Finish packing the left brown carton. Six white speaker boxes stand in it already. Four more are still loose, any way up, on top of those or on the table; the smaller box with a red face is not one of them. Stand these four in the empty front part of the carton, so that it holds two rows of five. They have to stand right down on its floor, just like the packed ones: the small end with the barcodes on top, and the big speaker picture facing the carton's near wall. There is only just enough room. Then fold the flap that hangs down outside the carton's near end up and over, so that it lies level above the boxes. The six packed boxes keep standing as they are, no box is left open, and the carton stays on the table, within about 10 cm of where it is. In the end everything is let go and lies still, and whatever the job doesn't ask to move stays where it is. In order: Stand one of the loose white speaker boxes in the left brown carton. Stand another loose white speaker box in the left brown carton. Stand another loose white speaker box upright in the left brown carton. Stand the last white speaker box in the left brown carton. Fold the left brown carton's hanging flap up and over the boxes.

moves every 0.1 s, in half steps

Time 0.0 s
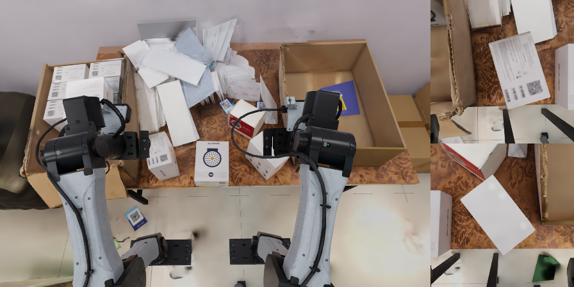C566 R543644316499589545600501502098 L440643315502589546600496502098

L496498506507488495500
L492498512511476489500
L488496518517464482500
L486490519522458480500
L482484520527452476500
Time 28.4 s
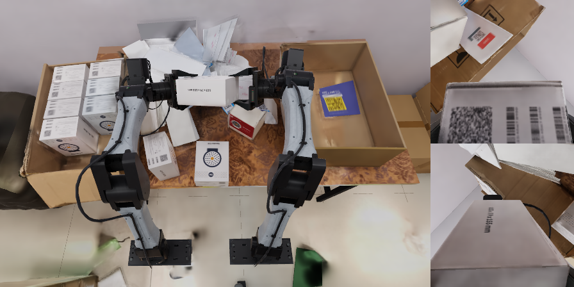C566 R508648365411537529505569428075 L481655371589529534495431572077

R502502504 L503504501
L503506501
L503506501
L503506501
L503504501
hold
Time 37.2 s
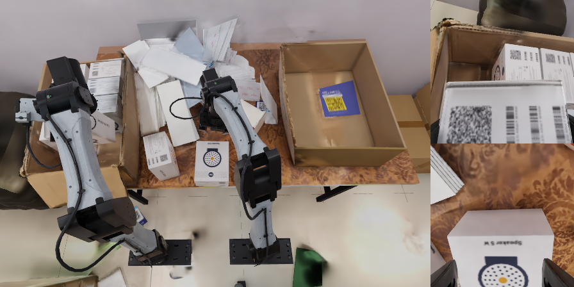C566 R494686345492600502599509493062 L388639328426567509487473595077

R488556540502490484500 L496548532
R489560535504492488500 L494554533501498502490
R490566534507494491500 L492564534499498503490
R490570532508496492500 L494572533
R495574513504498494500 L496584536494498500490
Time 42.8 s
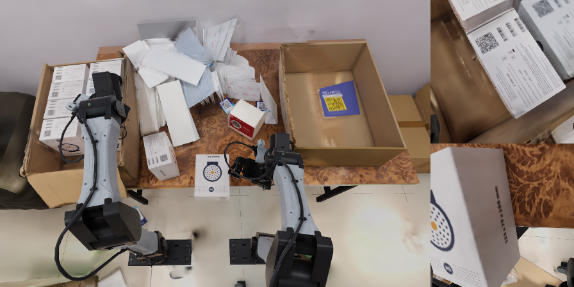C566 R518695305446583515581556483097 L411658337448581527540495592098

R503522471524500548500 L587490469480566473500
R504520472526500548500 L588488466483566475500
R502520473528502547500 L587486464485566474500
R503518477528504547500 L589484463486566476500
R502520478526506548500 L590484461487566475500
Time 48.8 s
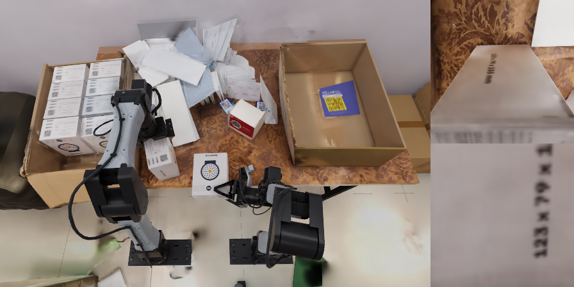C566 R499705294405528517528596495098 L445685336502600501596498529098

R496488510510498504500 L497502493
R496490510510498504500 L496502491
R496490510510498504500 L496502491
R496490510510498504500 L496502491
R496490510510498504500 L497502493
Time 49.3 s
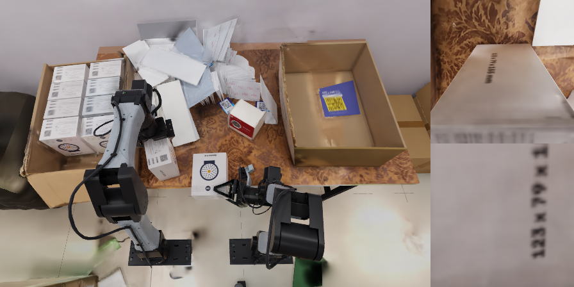C566 R499704294405528516528596496098 L445686336502600500596498529098

R498490510510498502500 L498500494
R499490507508498503500 L497496497
R500492504505498502500 L497496497
R500494506 L499494498
R500496504 L499496498
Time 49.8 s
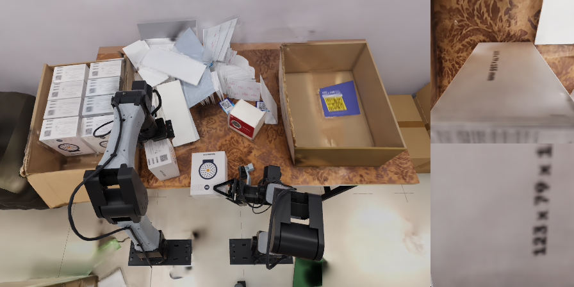C566 R499703295405526517526596499098 L445686335501600500596499530098

hold
hold
hold
hold
R500502500498500501460 L500500500500500500460
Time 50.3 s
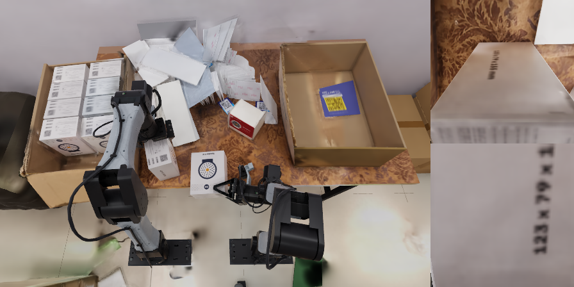C566 R499703295405526516526597500088 L445685335501600500596499530088

R500502500498500501460 L500500500500500500460
R500502500498500501460 L500500500500500500460
R500502500499500498460 L500500500500500500460
R500502500499502498460 L500500500500500500460
R500502500497502499460 L500500500500500500460
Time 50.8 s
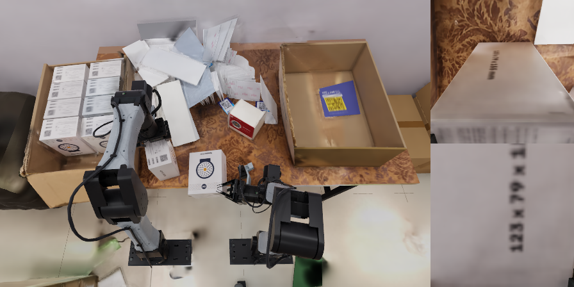C566 R498703296405525516526597500074 L445685335501600500595499530075

R502482499 L503466501501502502490
R501462497 L506432500
R501442502 L520406501508514510490
R501428513501500497490 L539400499512526514490
R500428530498500494490 L551412488512536519490
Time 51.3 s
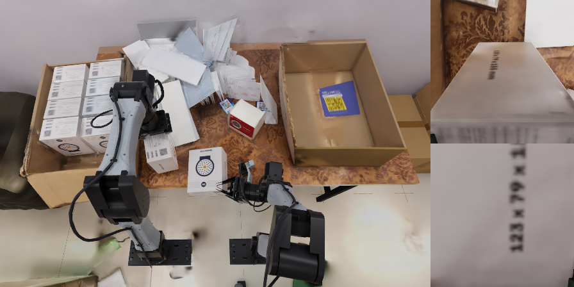C566 R499695296405528517528596499074 L449674338497600506597502523075

R498434542492500490490 L550410479513540521490
R497440551488500486490 L537402480520540522490
R496444558486502482490 L527398482524540522490
R492442560487504479490 L518400482525542524490
R490444560486504477490 L515402483525544524490
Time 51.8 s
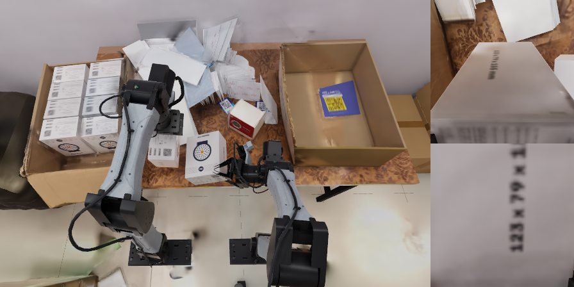C566 R497684307409538513538592493074 L458659334489598519599512498075

R488444559486506477490 L506404482524546527490
R486444560487508479490 L499406483524546527490
R483446559489510479490 L491408484524546527490
R481446558491510478490 L487408484524546527490
R478444561495510478490 L478410483523548529490
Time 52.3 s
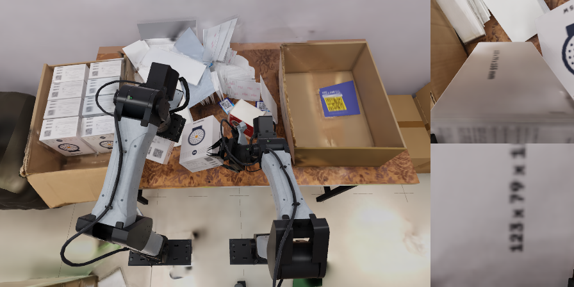C566 R492673317415551511549586484073 L459645329484593533593525473075

R478440561498512479490 L473412483524548531490
R476440562501512480490 L465418482520548533490
R475438560502514480490 L459420484519548535490
R471438562505514481490 L449426486517548536490
R471438562508516482490 L441432488515548537490
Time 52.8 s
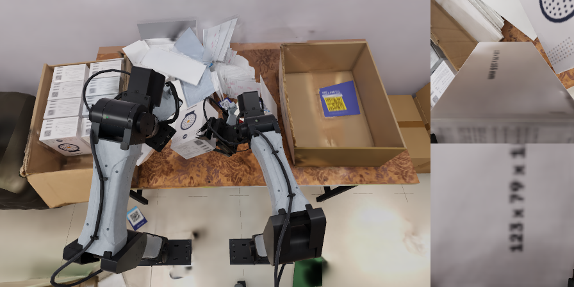C566 R485662326421561511558579479073 L454635322481588543576541449075

R470436564508518484490 L431438485512546540490
R470436564511518485490 L431444485509548542490
R469434567514520486490 L427454487504548542490
R468432565516520487490 L426462487500548541490
R467430566519520488490 L425474486497550540490
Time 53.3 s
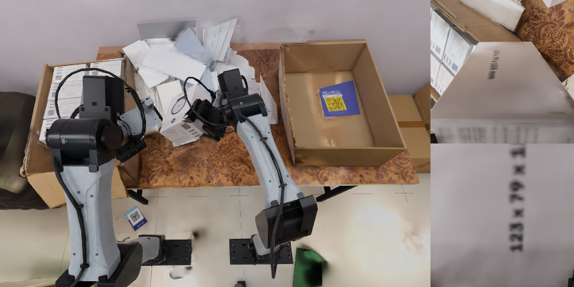C566 R477652334428567516563574475073 L438629315474585546552553433075

R467430568519522488490 L425478486495552539490
R469432567520522490490 L426484487494550537490
R474436563520522492490 L430480494497548534490
R482444557521520493490 L445482503500544530490
R488452550522520495490 L454482510504540524490
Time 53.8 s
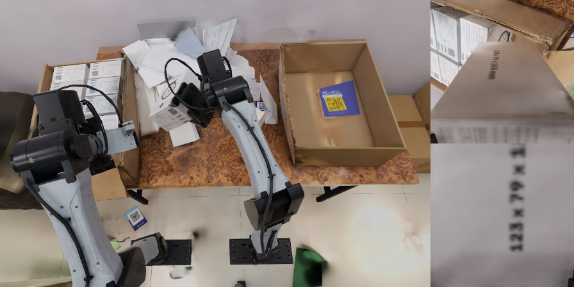C566 R469644341432570522565571473073 L424631307470587540528548417075

R493456546523518497490 L463480515507534521490
R495458545523516497490 L466478516509528518490
R495456545523514499490 L472476520511524517490
R495456545526512500490 L474474521513520516490
R498458542524512501490 L477474523514518514490
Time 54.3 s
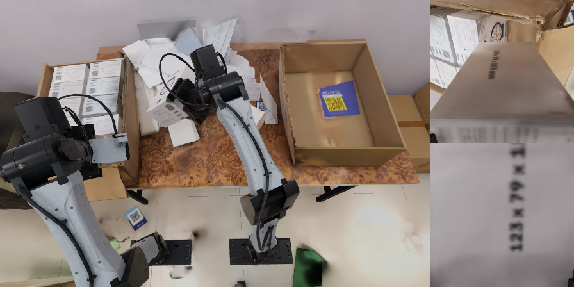C566 R467642343435572525565570470073 L419633304471588539515544412075

R497456540524510501490 L474472521516514513490
R496454543526510500490 L474472521516512513490
R496454543526510500490 L474474521516512513490
R497458540526510500490 L479472524516512513490
R500462537524510501490 L483470527518510512490
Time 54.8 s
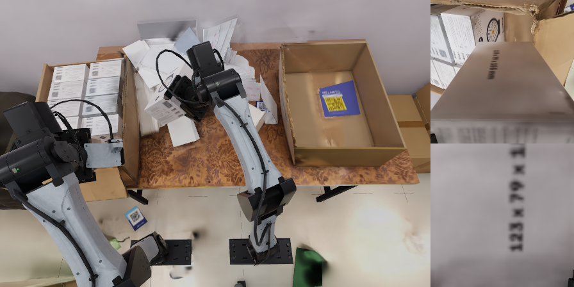C566 R466640344435572526565570470073 L416634302471588538511543410075

R502464536524510501490 L486468529518508512490
R502464536524508501490 L489468531519506509490
R502464536524508501490 L488470529519504509490
R502462536525508503490 L488470529519504509490
R501464534523506503490 L487470527519504509490
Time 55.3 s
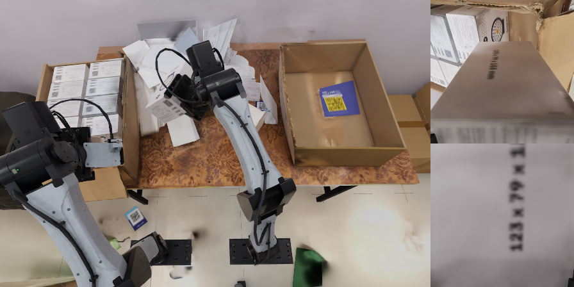C566 R467640345437572529566569470073 L416633303471586541508545411075

R499470529521506504490 L489476522514502507490
R498472522517504504490 L492482516510502504490
R498478516512502504490 L496488510506500504490
R499484507508500503490 L497490508
R500488500 L499494503
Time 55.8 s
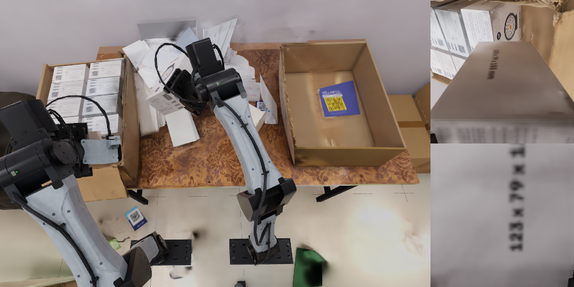C566 R466637349437569535564572474073 L415630306469583546506550414075

R501490497
R502494495
R502496495
R502496495
R502496495
R502496495
R500496496
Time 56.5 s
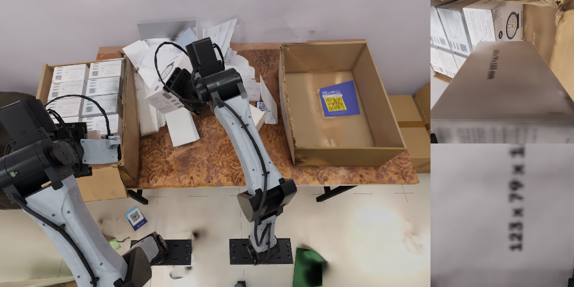C566 R466636349436568536564573475073 L415630306469583546506551414075

R500500496
R499504498
R499504498
R499504498
R499504498
R499504498
R499504498
R499504498
R499504498
R499504498
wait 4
L497528514492500492490
L494556526484500487490
L492568534481500484490
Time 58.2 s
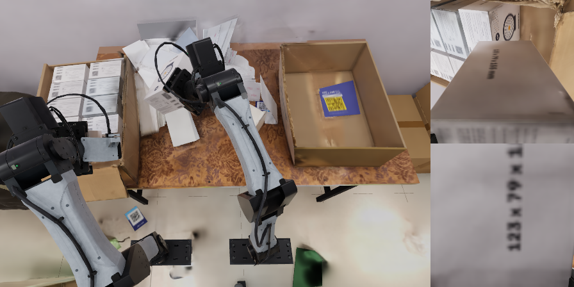C566 R466636349436568536564573475074 L414634307471586542508546412075

L490582539477500481490
L488582540477498481490
L491566532483498485490
L493570531483500485490
L494574528481500484490
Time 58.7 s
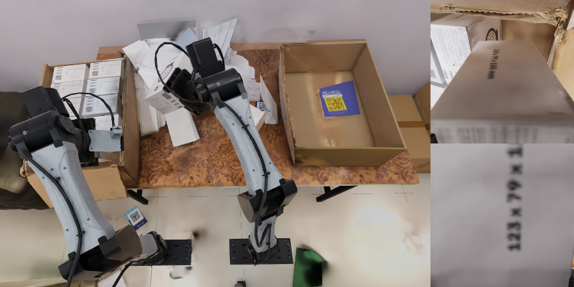C566 R466636349436568536564573475074 L411648314479593529512532406075

L495568524482500483490
L497580523480502482490
L499586520479502481490
L503576512480502482490
L502580510477502481490
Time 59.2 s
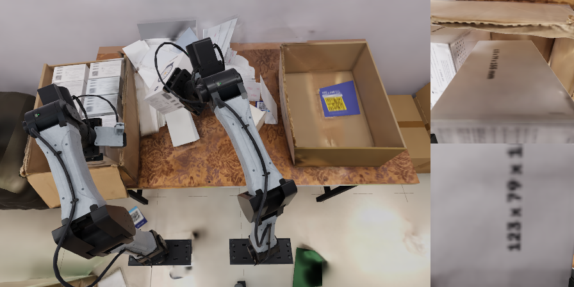C566 R466636349436568536564573475074 L408661321486597518514520403075

L505578507478502483490
L507574501480502482490
L509568496480502482490
L512558493482502483490
L513550490483502485490
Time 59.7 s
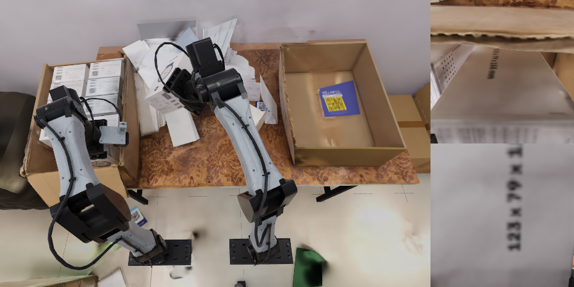C566 R466636349436568536564573475074 L406672325491599510515511402075

L514546486483502485490
L515540483483502485490
L518534480486502486490
L519532477486502486490
L519530477486502486490
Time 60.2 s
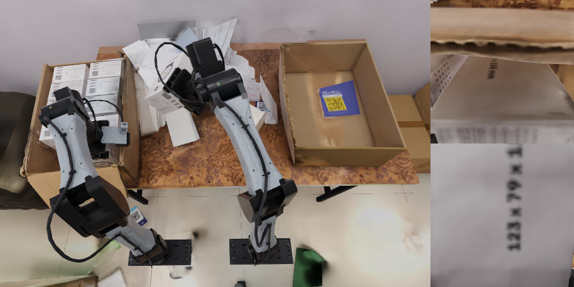C566 R466636349436568536564573475074 L406677326493599508515509402075

L519532477483502485490
L519536477483500485490
L521530476483500485490
L520522475486502486490
L522516474486502488490
